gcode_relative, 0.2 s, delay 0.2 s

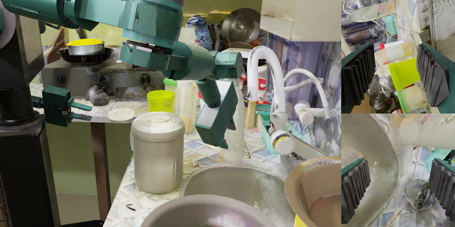R 573 -296 148, 45 42 -79, 57 54 62, 56. L 170 95 111, 93 -30 -19, -9 31 -95, 39. Camera 233 -1014 503, 22 91 -35, 97 -23 0

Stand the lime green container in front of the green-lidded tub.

T1 G91 G1 X-0.9 Y0.0 Z-0.3 A0.0 B0.0 C0.0 S55.7
T2 G91 G1 X0.0 Y0.0 Z0.0 A0.0 B0.0 C0.0 S37.6
